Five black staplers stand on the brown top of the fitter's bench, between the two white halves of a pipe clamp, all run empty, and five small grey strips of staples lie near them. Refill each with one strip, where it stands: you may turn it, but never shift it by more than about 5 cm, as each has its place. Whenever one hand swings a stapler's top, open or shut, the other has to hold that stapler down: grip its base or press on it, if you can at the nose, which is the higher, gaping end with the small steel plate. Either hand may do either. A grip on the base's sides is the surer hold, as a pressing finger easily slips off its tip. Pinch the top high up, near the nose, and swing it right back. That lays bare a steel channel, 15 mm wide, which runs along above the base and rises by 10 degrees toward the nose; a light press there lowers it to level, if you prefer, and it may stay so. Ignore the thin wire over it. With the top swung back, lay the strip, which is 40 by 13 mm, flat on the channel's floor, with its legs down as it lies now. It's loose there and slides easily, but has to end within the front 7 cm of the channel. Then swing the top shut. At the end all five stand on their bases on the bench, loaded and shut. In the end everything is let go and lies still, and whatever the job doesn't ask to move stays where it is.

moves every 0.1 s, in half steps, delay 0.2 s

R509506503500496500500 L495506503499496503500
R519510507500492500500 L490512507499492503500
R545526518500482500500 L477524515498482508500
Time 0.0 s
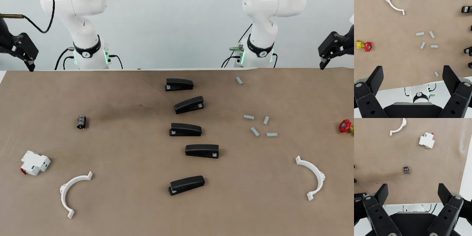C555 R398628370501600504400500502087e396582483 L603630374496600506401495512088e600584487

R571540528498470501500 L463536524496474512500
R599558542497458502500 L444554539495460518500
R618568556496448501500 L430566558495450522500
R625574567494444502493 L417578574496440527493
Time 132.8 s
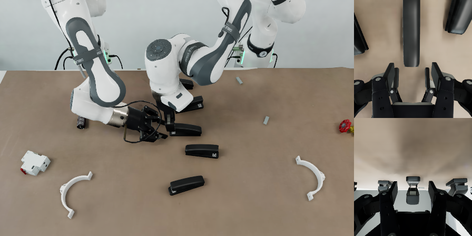C555 R491719385585553501499501600058e403596454 L496708384510599500501500400058e567601466

L504502502
L504502502
L504502502
hold
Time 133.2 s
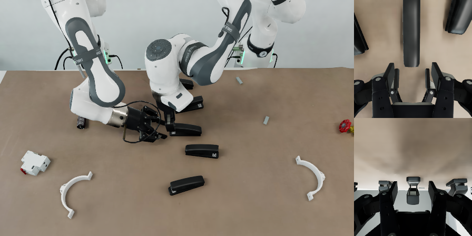C555 R491719385585553501499500600058e403596454 L496708385511599500501500400058e567601466

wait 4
R509500499 L501502502
R514500500 L501506502
R519502500 L501508502
R523504499 L500512500
R529504500 L497512499
R531506499 L496514498
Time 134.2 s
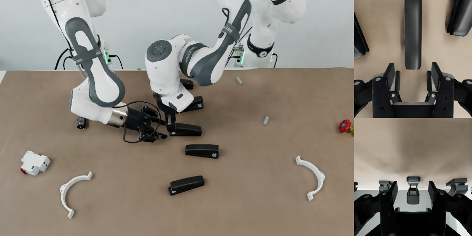C555 R491719385585553501499500600058e403596454 L497709385511599501501501400058e567601466

R532508498 L495516496
R534512494 L494518494
R532514491 L493518493
R531516489498502501491 L492518491498500504491
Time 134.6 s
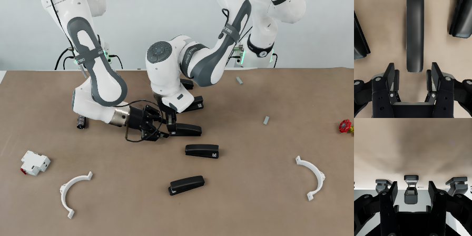C555 R493718386585553501499500600058e404596454 L497710386512599502501501400058e567601466

R530518487498502501491 L492518491498500504491
R526520485499502503488 L492516491497500502488
R522522486 L492512491
R519520485 L490510492
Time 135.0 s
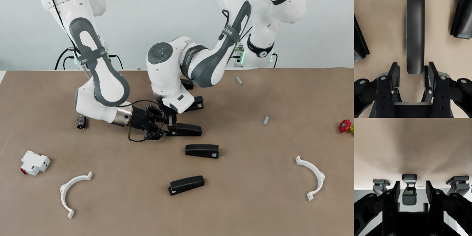C555 R495718387585552501499499600049e404596453 L497711386511599501501501400049e567601466

R517518486 L489510490
R516514485 L489510490
R516514485 L490510492
R516512487 L492508495
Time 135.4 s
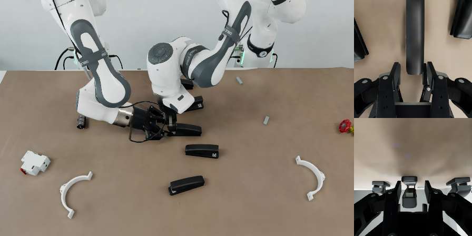C555 R496720386585552501499499600045e405597453 L497711386511599501501501400045e567601466

R512508492 L495506496
R507506496 L496502498
L496500498
L496498498
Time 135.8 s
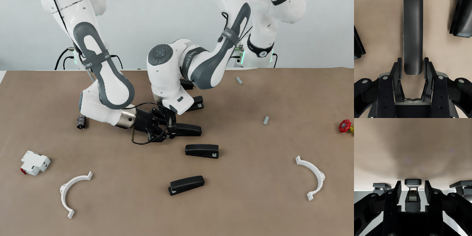C555 R498721385585553501499500600045e405598451 L497713385510599500501500400045e567602465

R496496501 L496496498
R495496503 L498496497
R495496503 L498496497
R495496503 L498498497
R495496503
R495496503
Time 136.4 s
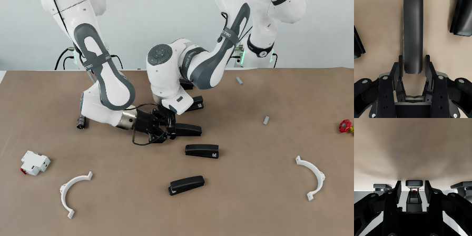C555 R498721384585553501499499600045e406599450 L496712385510599500501500400045e567602465

R495496503
R495496503499500498460 L502502499502500499460
R495496503499500498460 L503502501502500499460
R495496503499500498460 L501500502502500499460
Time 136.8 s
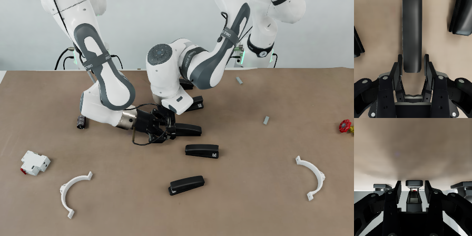C555 R498721384585553501500499600043e406599450 L496712385510599500501500400043e567602465

R495498503500500500471 L502500503502500499473
R496498505500500500471 L502500503503500501474
R498498504500498500471 L503500505503500501474
R498498504 L502500503503500501474
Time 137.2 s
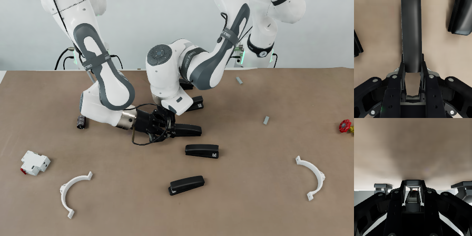C555 R498721384585553500500500600029e405599450 L496713384510599500501499400026e566602465

R498498504 L502500503
R498498504 L502500503
R498498504 L502500503
R497498502 L502500503
L505488504502500511490
L508478502501500521490
L513462501500502536490
L520448501498502549490
R505500504 L531440504494500557490
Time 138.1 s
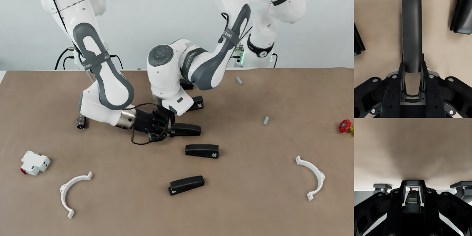C555 R497721385585553500500499600029e405598451 L495712385507600502502502400026e568601465

R509502506 L539438508492500558490
R510502508 L545438511490500557490
R509504506 L550440510488498555490
R508504505 L559440509489498541490
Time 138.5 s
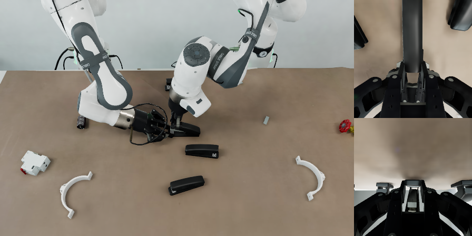C555 R497720384585552500500500600029e405598451 L498705384476597505501505400026e577595470

R505506504 L568440508488498525490
R503506501 L578442506488500510490
R496508498 L586444504488500503490
R492510495 L595450502488500500490
